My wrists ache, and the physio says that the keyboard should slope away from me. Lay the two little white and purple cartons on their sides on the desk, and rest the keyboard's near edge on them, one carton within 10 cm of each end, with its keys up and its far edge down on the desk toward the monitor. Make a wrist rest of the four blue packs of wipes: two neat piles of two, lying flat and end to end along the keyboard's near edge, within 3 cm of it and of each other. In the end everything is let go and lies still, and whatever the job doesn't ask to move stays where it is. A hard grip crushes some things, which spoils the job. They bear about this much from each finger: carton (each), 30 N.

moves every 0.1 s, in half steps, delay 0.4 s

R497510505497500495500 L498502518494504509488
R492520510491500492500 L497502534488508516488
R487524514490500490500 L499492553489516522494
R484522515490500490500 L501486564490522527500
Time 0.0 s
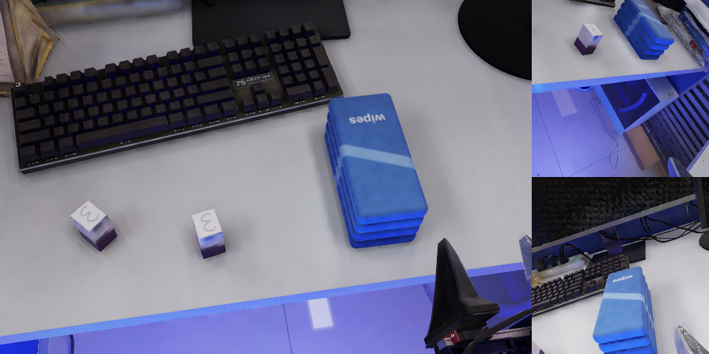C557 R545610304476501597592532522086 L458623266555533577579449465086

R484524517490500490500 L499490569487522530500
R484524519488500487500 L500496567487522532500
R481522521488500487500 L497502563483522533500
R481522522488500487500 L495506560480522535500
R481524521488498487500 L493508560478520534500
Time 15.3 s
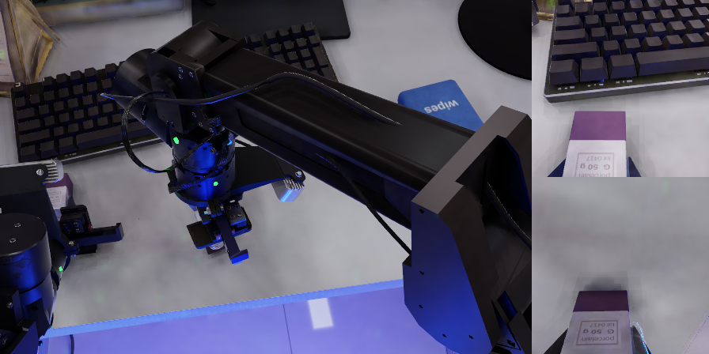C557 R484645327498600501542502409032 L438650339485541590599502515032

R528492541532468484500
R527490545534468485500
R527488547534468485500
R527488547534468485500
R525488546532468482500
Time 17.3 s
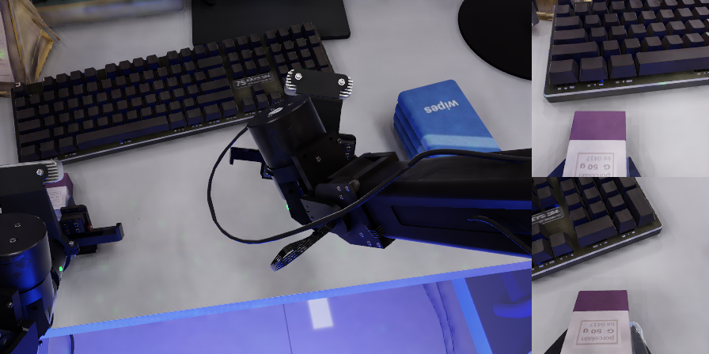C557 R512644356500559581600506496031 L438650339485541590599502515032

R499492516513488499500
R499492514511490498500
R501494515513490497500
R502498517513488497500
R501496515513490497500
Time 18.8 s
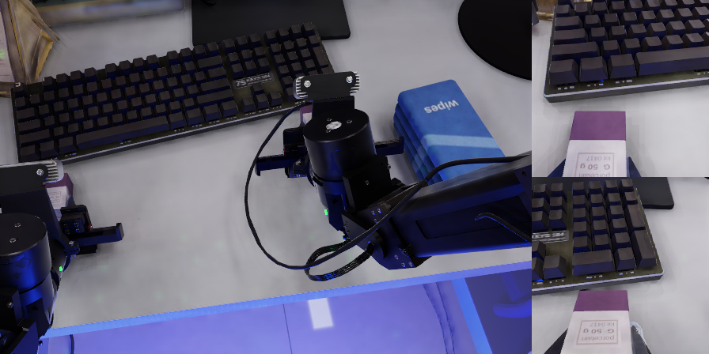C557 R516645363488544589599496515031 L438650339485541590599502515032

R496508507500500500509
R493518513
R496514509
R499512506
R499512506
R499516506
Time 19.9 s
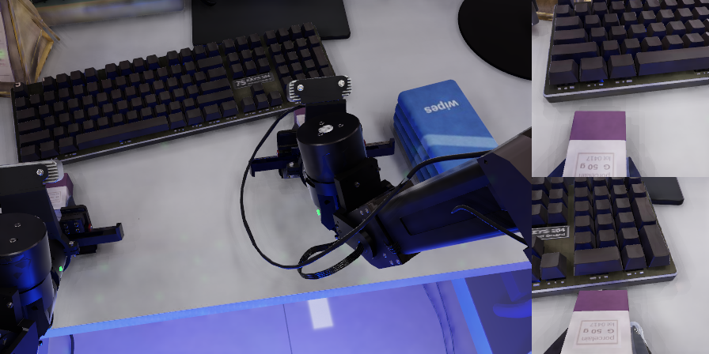C557 R514649365487543589599497516032 L438650339485541590599502515032

R504518493
R506518491
R506516491495500497500
R506516491495500497500
R504518491495500497500
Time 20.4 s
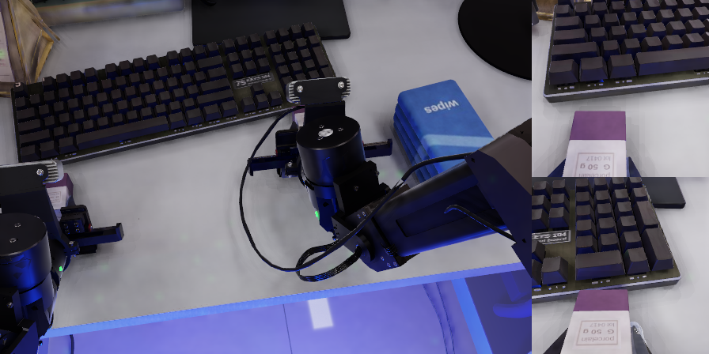C557 R514649366487541590599498515032 L438650339485541590599502515032

R504516493495500497500
R506514493
R503512495
R502506498
hold
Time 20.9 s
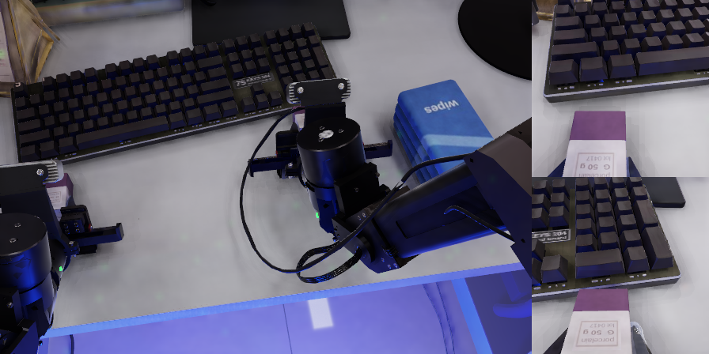C557 R514649366487541590599498516032 L438650339485541590599502515032

hold
hold
hold
hold
R502498502500500500521
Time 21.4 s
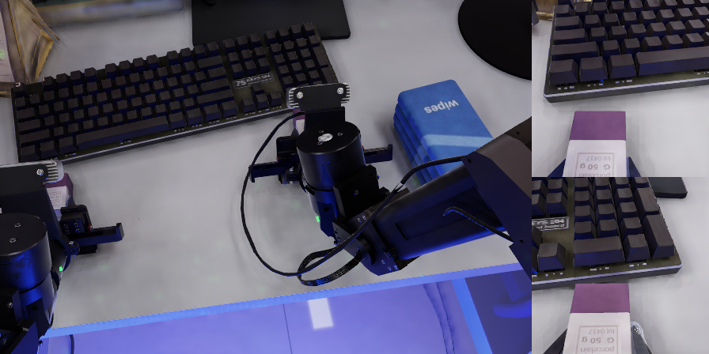C557 R514651365487543589599497516032 L438650339485541590599502515032

R500498502500500500521
R497492503503500503512
R497490503
R497490503
R497490503
R497490503
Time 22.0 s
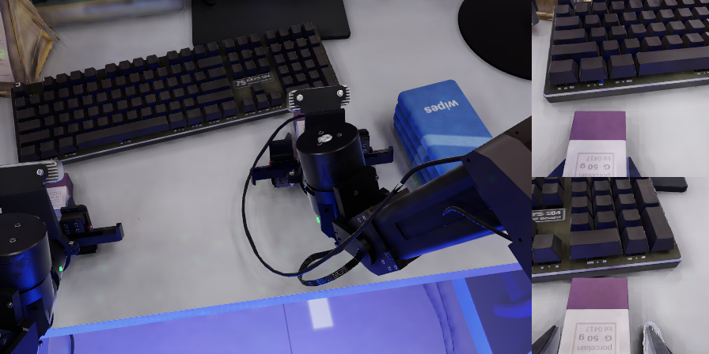C557 R515652364487545589599496516052 L438650339485541590599502515032

R498474502498504508500
R498456502493508513500
R495446505486516519524
R491450504480520524524
R489472502474522527513
R489484502474522527500
R487488503473522529500
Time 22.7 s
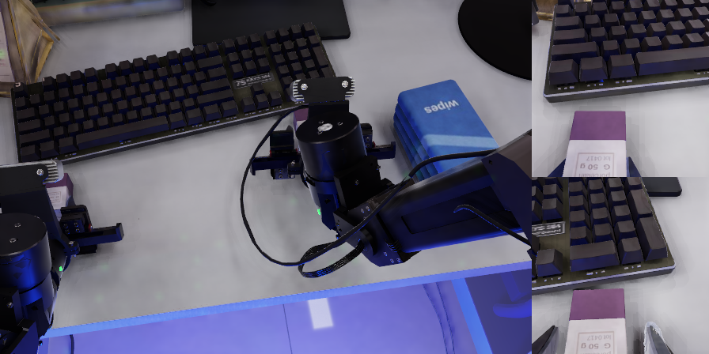C557 R514648365488546588599502512058 L438650339485541590599502515032

R483486502473520529500
R483488504473520529500
R485492503473522529500
R485496501471522529500
R485492501471522529500
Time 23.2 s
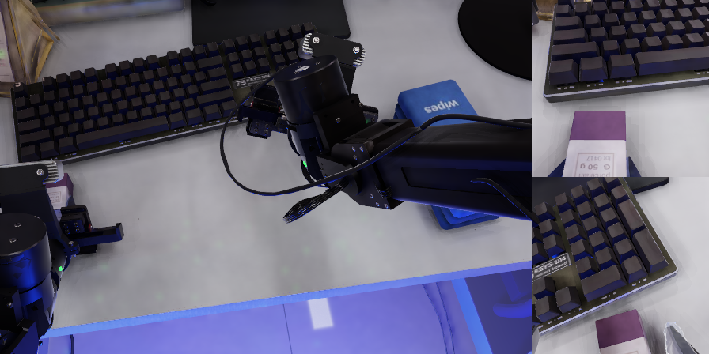C557 R511641367492559580597523493076 L438650339485541590599502515032

R485494503473520529500
R485494501474520527500
R485498501472522527500
R485500501471522529500
R486504499471522529500
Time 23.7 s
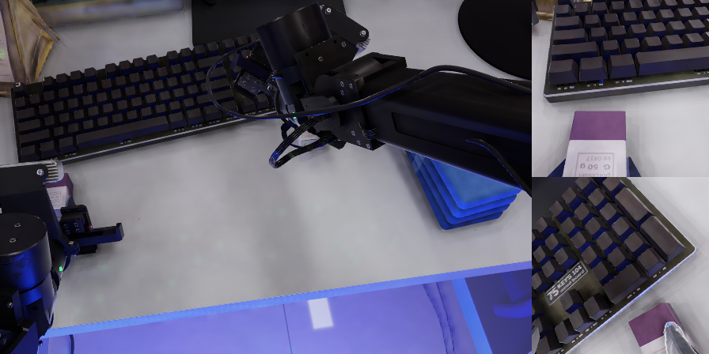C557 R507637369489571569586542471076 L438650339485541590599502515032

R486506499473520529500
R486506499473520529500
R485504501473522529500
R485504501473522529500
R484504501473520529500
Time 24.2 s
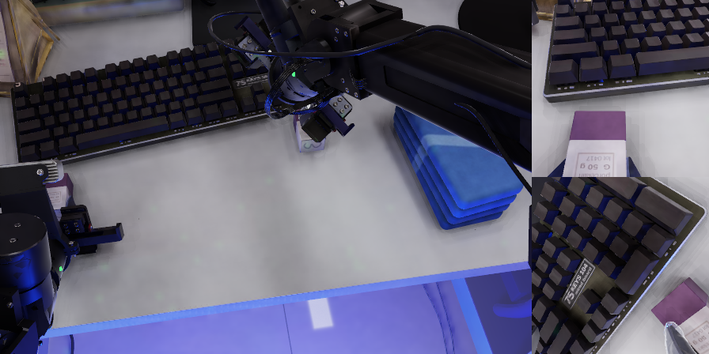C557 R504636372483581557568551448076 L438650339485541590599502515032

R490502498482512517500
R490500498482512517500
R486500499479516522500
R490500498482512517500
R493500496485510513500
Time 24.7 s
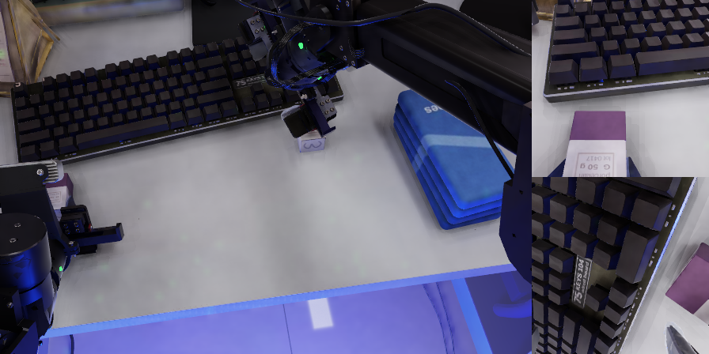C557 R501637374473585545546552428076 L438650339485541590599502515032

R492498498486510515500
R491498496489506512500
R495498495493502505500
R497496495
R497498495
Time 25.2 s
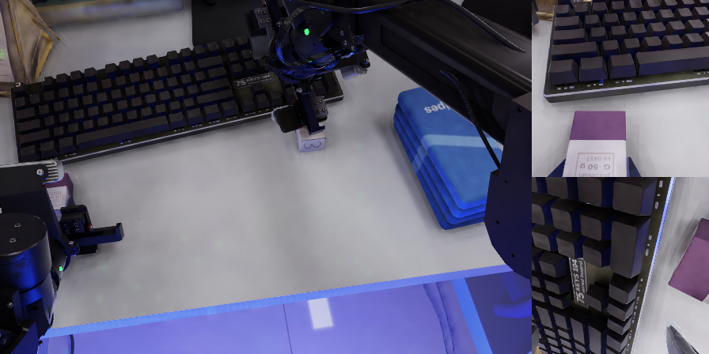C557 R499638375467586538532548419076 L438650339485541590599502515032

R497498495
R497498495
R497496497
hold
hold
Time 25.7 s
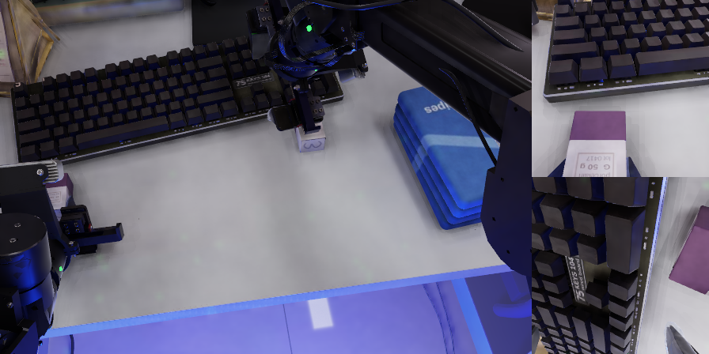C557 R498638375465586536529546416076 L438650339485541590599502515032

hold
hold
hold
R499514506
R496526511
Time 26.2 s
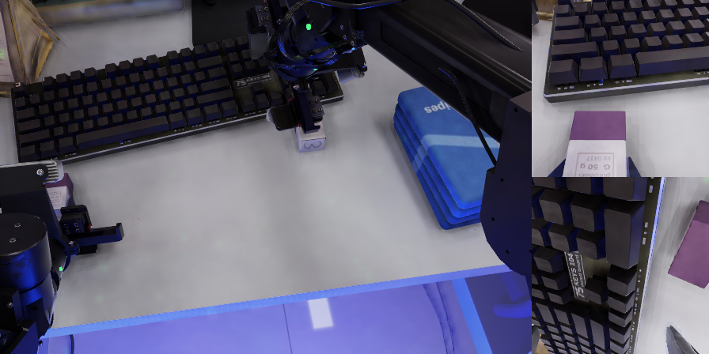C557 R498637374464587535529546416076 L438650339485541590599502515032

R495534513502502500500
R497528514
R495522513
R498522508
R501520504
R501516504
R501510504
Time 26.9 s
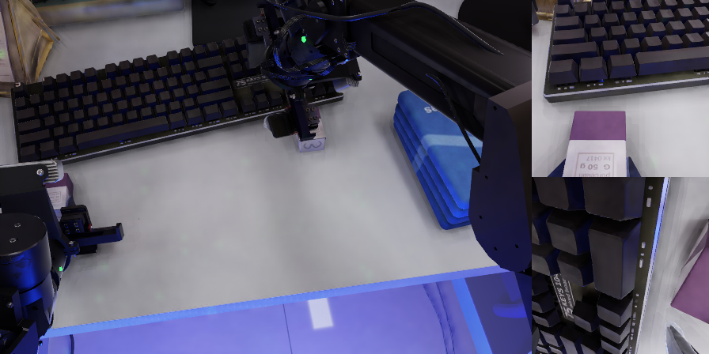C557 R497643376464587535529546416076 L438650339485541590599502515032

R502512502
R502518500
R502524498
R505522497497502497460
R507522495497502497460
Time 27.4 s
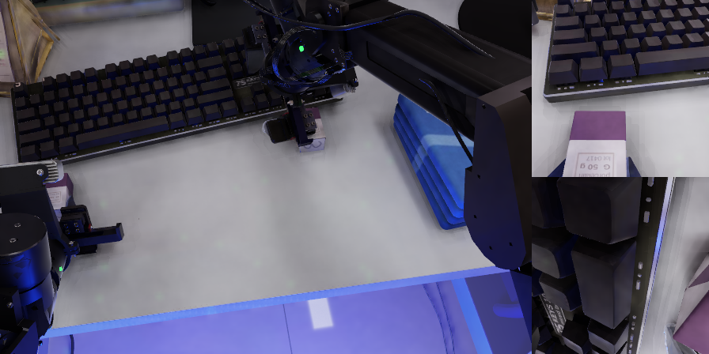C557 R497646377464586536528547416076 L438650339485541590599502515032

R507518495497502497460
R506510499500500498460
R506510499500500498460
R506510499498502498460
R506510499
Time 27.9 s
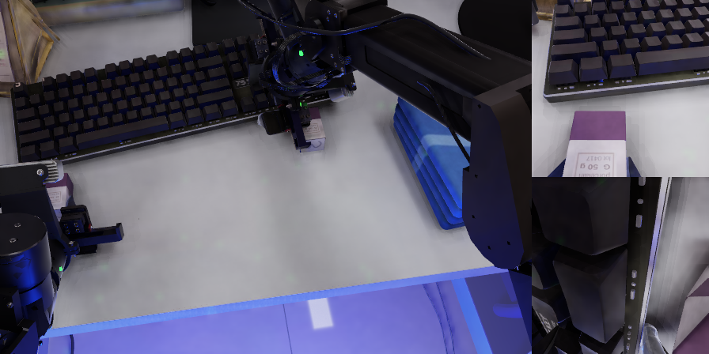C557 R496648377463586536528547416048 L438650339485541590599502515032

R506510499
R506510499
R506510499
R506510499
R506510499
R504508499
R504508499
R502498500499500494490
R500486500498500489490
R498476498499502485490
R498466498499502484490
R497458495501500484490
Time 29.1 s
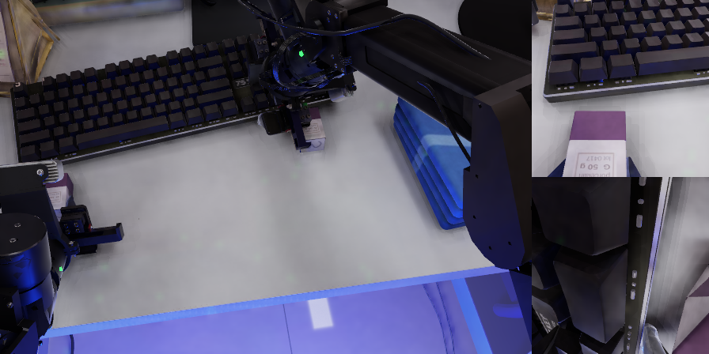C557 R496648377463586536528547416048 L438650339485541590599502515032

R495450495505498485490
R493452494507498485490
R493456492508498490490
R494464489508500493490
R493464486505500495490
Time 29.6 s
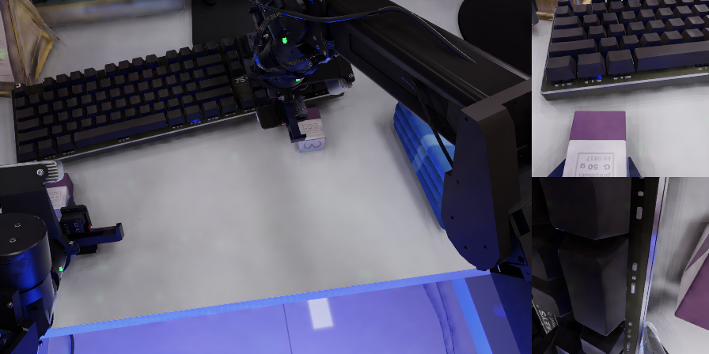C557 R496645376473590534530541414048 L438650339485541590599502515032

R492460482507502495490
R491462474505504497490
R491466467504506499490
R489470465504508499490
R489470467506508501490
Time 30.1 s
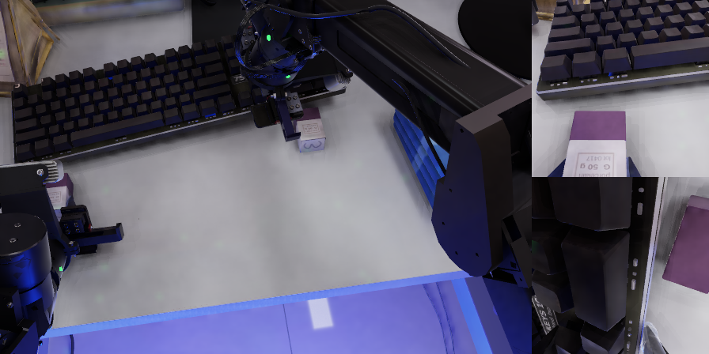C557 R496643374480592535529539413048 L438650339485541590599502515032

R488472469506506501490
R490476479505502503490
R492478488505500503490
R495484497507498506490
R496488499505496507490
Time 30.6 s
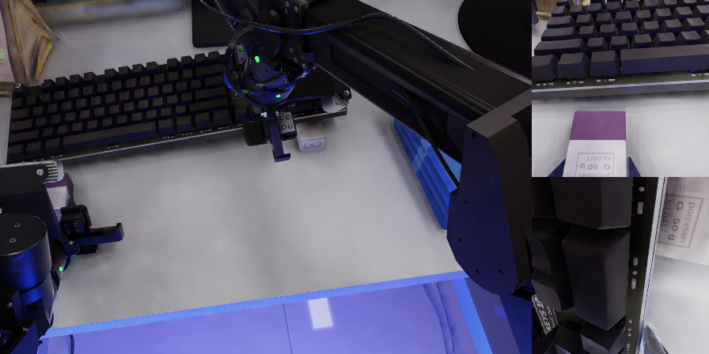C557 R495642367485592535521538410048 L438650339485541590599502515032

R496494501502496511490
R496502501499496514490
R496500501500498510490
R494498501501498506490
R496498501501500504514
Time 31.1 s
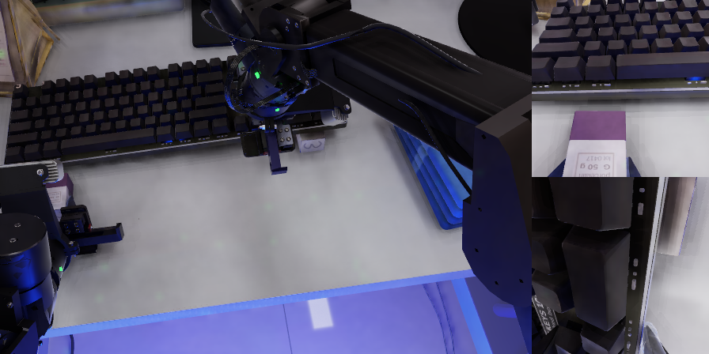C557 R495643365483591537518540410048 L438650339485541590599502515032

R498498502501500504512
R498498502499500504510
R495492503
R495492503
R498496500
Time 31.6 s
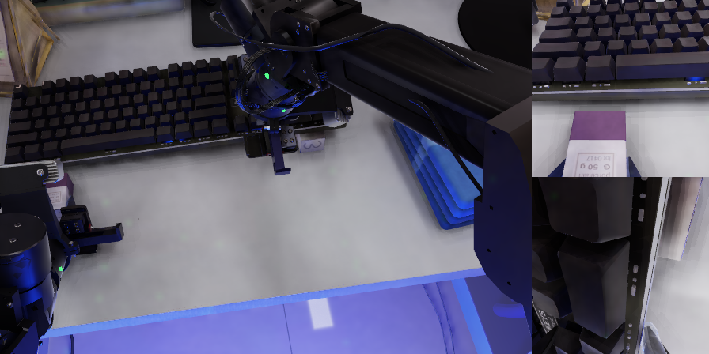C557 R495644364479591537518541410054 L438650339485541590599502515032

R498498502512502501500
R499502504523502499500
R498498510535502497500
R497496514542502497500
R497494512535502497500
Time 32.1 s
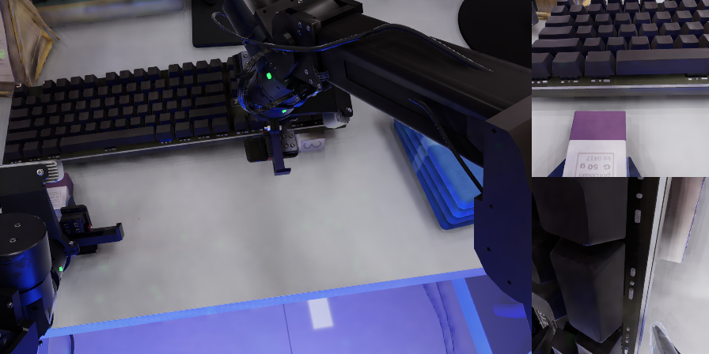C557 R495644364478590537517541410059 L438650339485541590599502515032

R496492509527502498500
R496490507515500499460
R499490506508500500460
R501496496500498498460
R501496496500498498460
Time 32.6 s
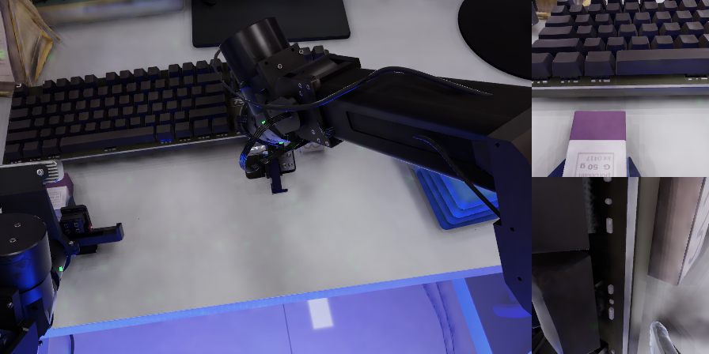C557 R495646365480580557516560422059 L438650339485541590599502515032

R501496496500498498460
R498490498497498497490
R498482498491498494490
R498478500485500493490
R498478500481500494490
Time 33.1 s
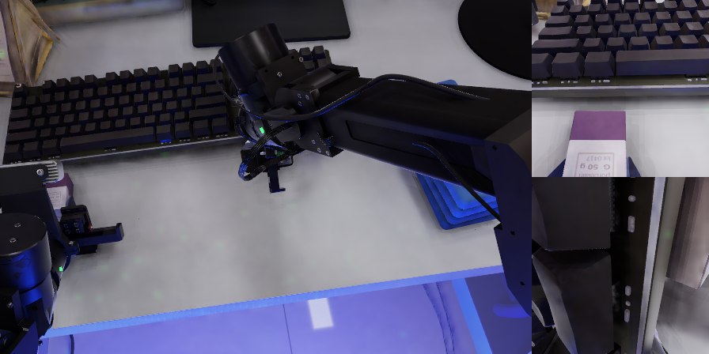C557 R495645367480577561515564425047 L438650339485541590599502515032

R498484500476502497490
R497488497474502498490
R498490500475502501490
R498490502477500501490
R498490502482500500490
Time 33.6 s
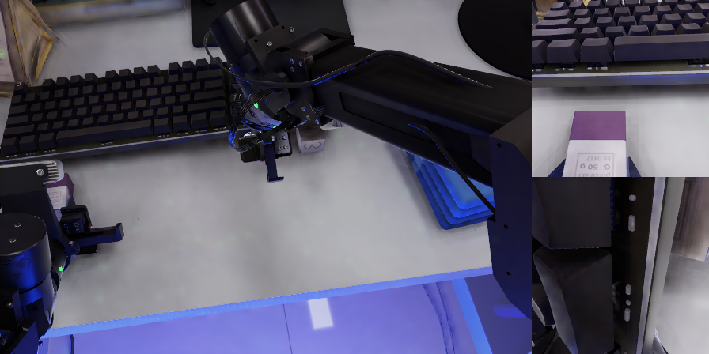C557 R495642366483584552516554418047 L438650339485541590599502515032

R498492502487498501490
R496492501494498501490
R496494501
R496494499
R496494499
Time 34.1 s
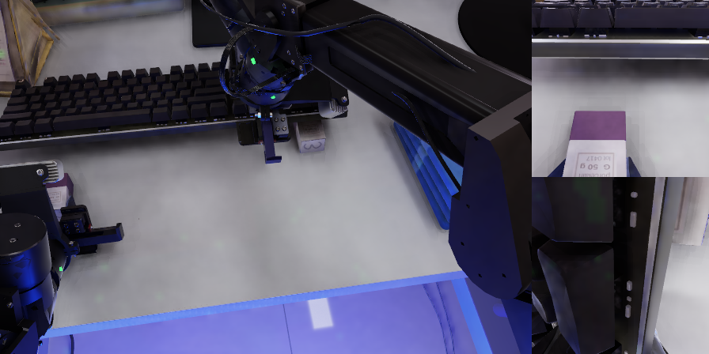C557 R495641367485592536514538409047 L438650339485541590599502515032

R496494501
R496496499
R496496499
R498496500
R496496499
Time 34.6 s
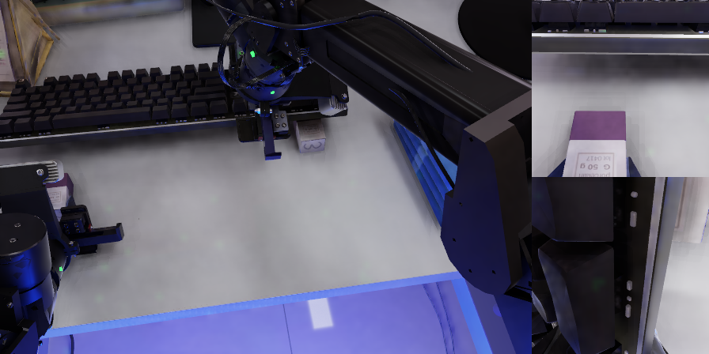C557 R495641367485593534514536408047 L438650339485541590599502515032

R498496500
R498496500
R498496502
R498496500
R498498500 L495498515500502500490
L491496531
L484494546500502500490
L475494552502500502490
L474494554
L472496555503494503490
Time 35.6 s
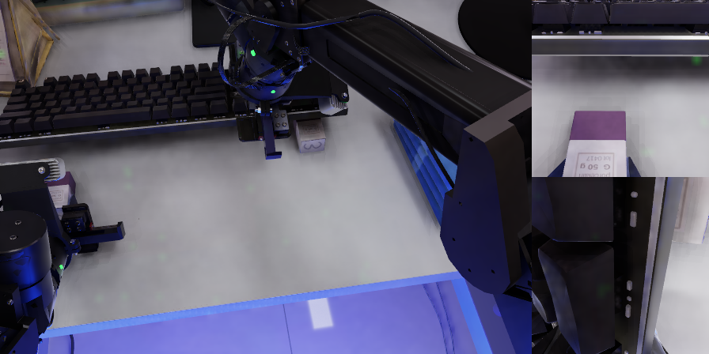C557 R495641367485593534514536408047 L439650341488542590599501513032

L474498546503492503490
L474500535503490503490
L475500519501490504490
L476500507501490504490
L475500503501490504517
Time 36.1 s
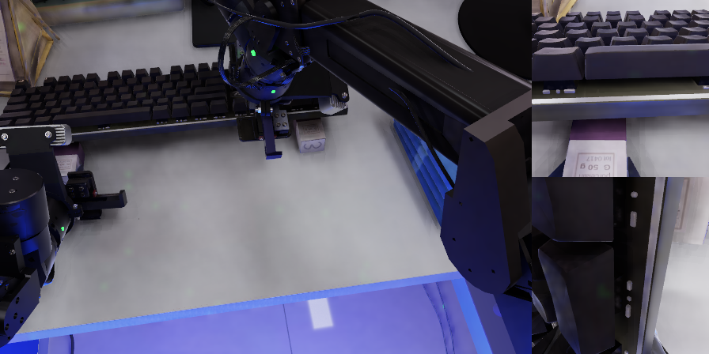C557 R495641367485593534514536408047 L439650352493542590600500508031

L475500503502490502517
L476494505503490503512
L478492506503490503500
L478492506503490503500
L481492504503492503500
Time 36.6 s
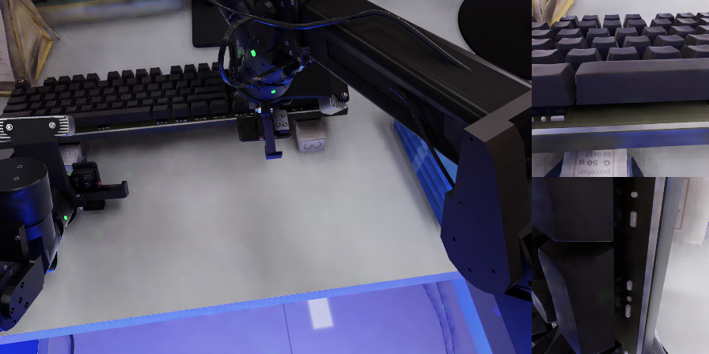C557 R495641367485593534514536408047 L439651355493543590600500508040

L485492505503494503500
L490490488503496503500
L496488471
L502486451
L504482442
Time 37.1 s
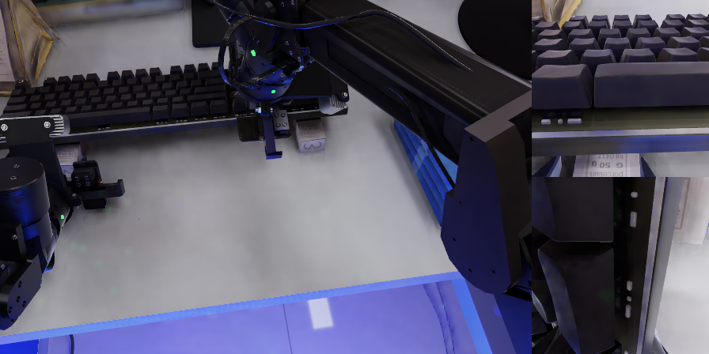C557 R495641367485593534515536408047 L437651355491543590600500510047

L513474439502502498532
L517466442502504498532
L518454447505506497519
L519446451507506497500
L518446453507506497500
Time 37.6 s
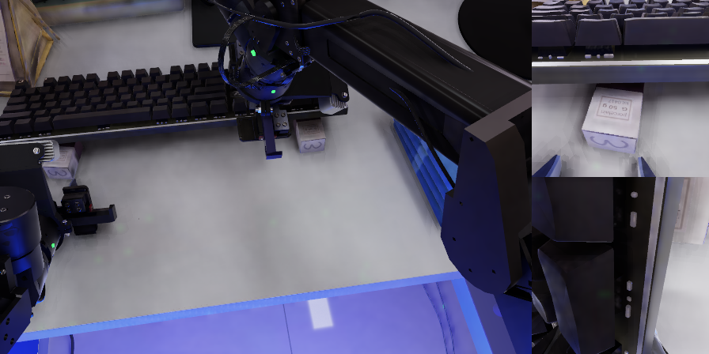C557 R495641367485593534515536408047 L436651344488544589599503512054

L519448451505506497500
R498502498504500501490 L517450450505504495500
R498504498506500501490 L517450450505504495500
R498506498510500502490 L519452449505506497500
R500508500514500501490 L516454452503506497500
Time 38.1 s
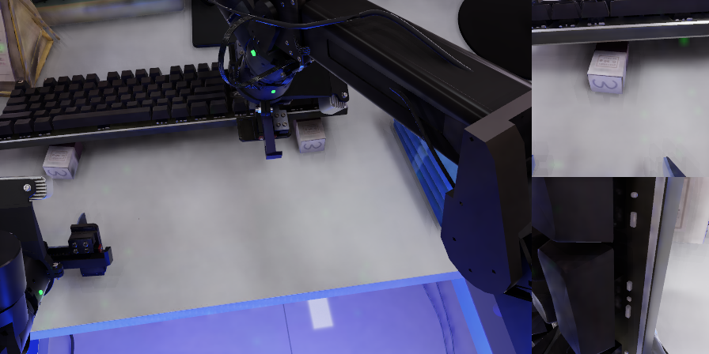C557 R495641367484593534515536408047 L439645329491546588600504508079

R502508502512500501490 L512466472503504497500
R501506504511502498490 L511470478
R501506504509502498490 L511472476505502497500
R501506504509502498490 L511468478505504495500
R501506504509500498490 L508472483505502495500
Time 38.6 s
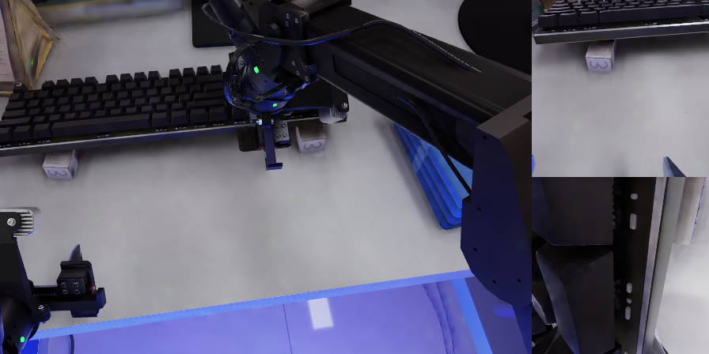C557 R494642365482591538514541410047 L442637316495547588600503504079

R501504504506500499490 L508478490505502497500
R503504507505502497490 L510480492505502497500
R506504510505504497490 L508478493505502497500
R508506510507504497490 L508476493505502495500
R510506510507504497490 L508478491505502495500
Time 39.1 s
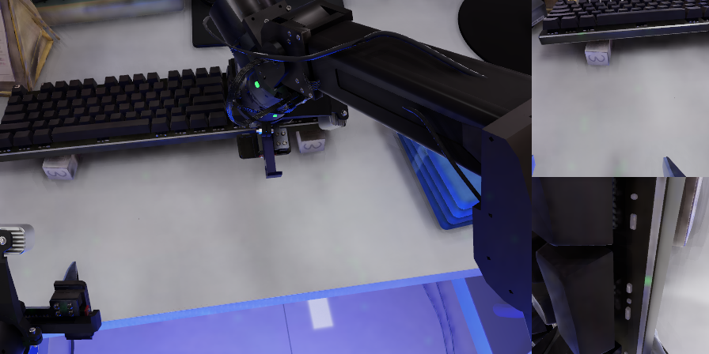C557 R494643365482589542515545412047 L443634310496548588600503503079

R510504510507504497490 L508478491505502495500
R510504510505504497490 L507480497505500497500
R510504510505504497490 L505482503507500497500
R510504510505504497490 L505484505507500495500
R510504510505504497490 L507482508507502495500
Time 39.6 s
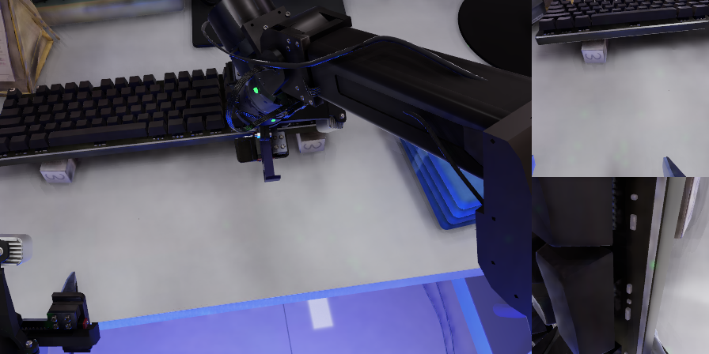C557 R493643364480588543515546413047 L444632307497548587600503501079

R508504510503504497490 L507480508507502495500
R508502510503504497490 L507480508507502495500
R509502508503504497490 L507484508507502495500
R509502508503504497490 L505490505505500497500
R509502508 L503494503
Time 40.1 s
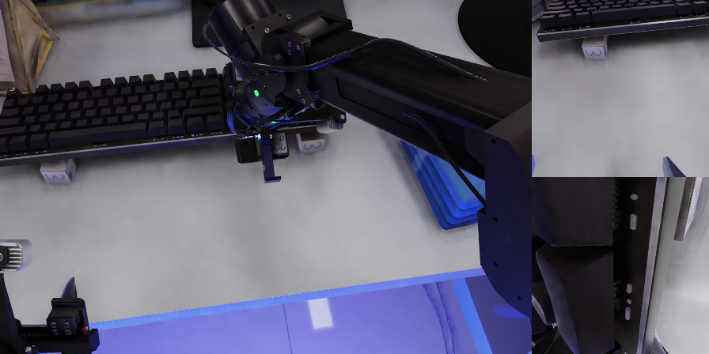C557 R493643364480588544515547413047 L444632305497549587600504502079

R509502508
R507502506
R503502503
R503500503
R503500503
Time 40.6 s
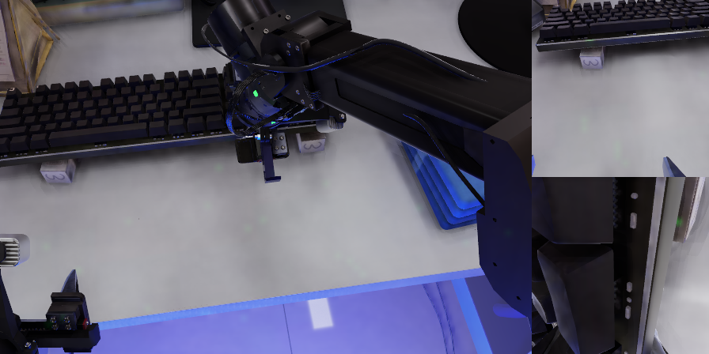C557 R493643364481587545516548413047 L445630306498546589600502501079

R503502503
R503500503
hold
hold
hold
hold
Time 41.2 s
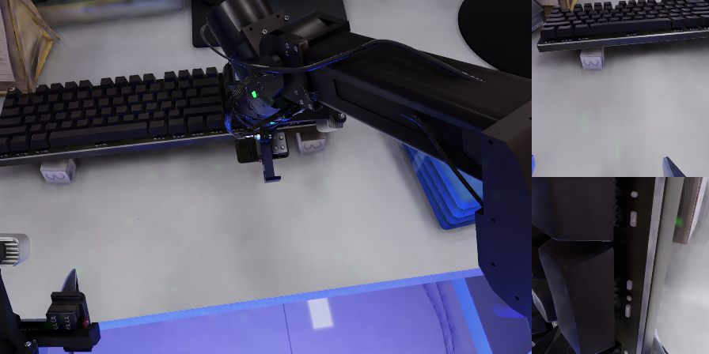C557 R493643365482587545516548414047 L445630306498546589600502502079

R502500500500502500522
R502500500500502500522
R500502498498500500518
R493508486494496501500
R491508484494496501500
R491508486494496501500
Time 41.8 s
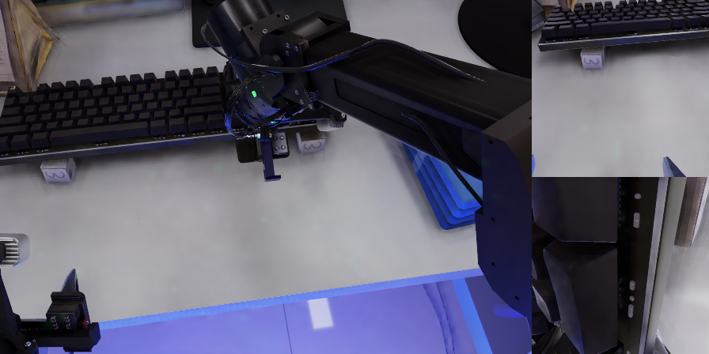C557 R494643366483587547514550414058 L445630306498546589600502502079

R493508486496496501500
R499490484
R504472480
R510444480500496500518
R515432477502492498518
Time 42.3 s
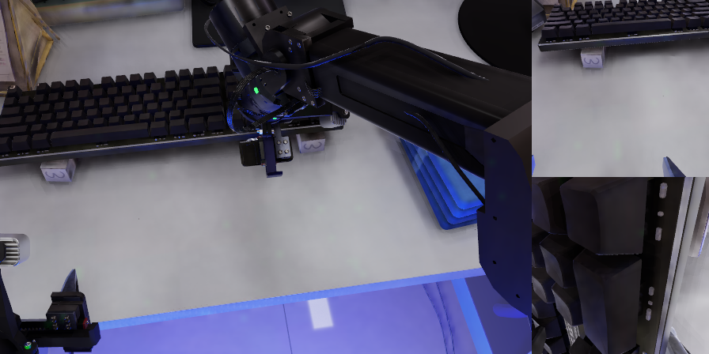C557 R495642366483587547514549414068 L445630306498546589600502502079

R528434484504482489510
R538438494508472481500
R546448498509466477500
R547454498511464478500
R548470494511464478500
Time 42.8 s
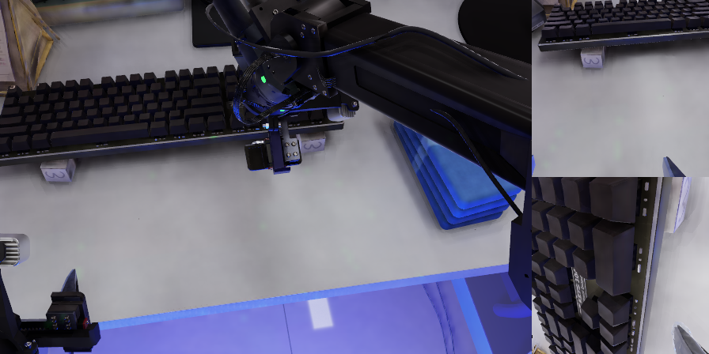C557 R496633362482587546517549415085 L445630306498546589600502502079

R545486489509462475500
R545496489511462476500
R545496491513462478500
R546494494512462480500
R544492493513462478500
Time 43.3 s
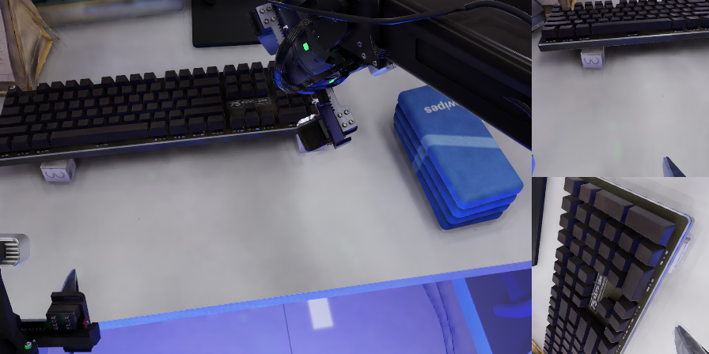C557 R507624360485586548545549426086 L445630306498546589600502502079

R544494493515462479500
R545494491515462479500
R544494493513462478500
R544494493513462478500
R542496493513462478500
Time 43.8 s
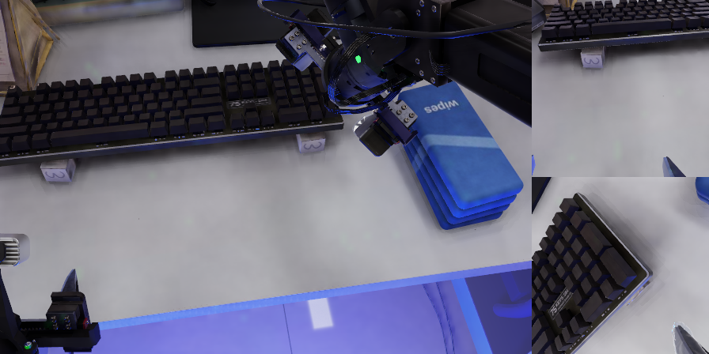C557 R518624357486586550572543446086 L445630306498546589600502502079

R544496493513462478500
R544498493514462481500
R546500494512462480500
R546502494513462478500
R546506494515460479500
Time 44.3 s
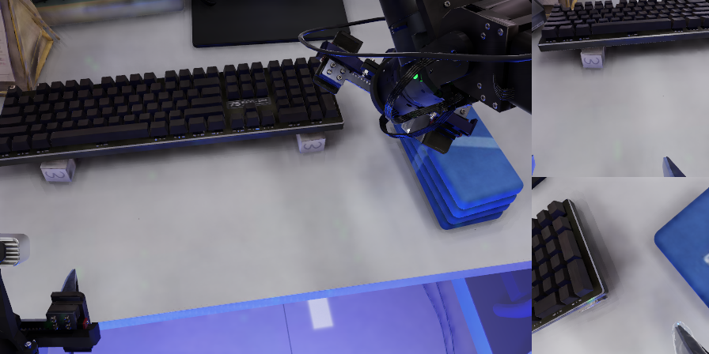C557 R530625354486584553590533472086 L445630306498546589600502502079

R548508494515460479500
R544506497512464480500
R527500500509474486500
R521500498509478488500
R521502498508478490500
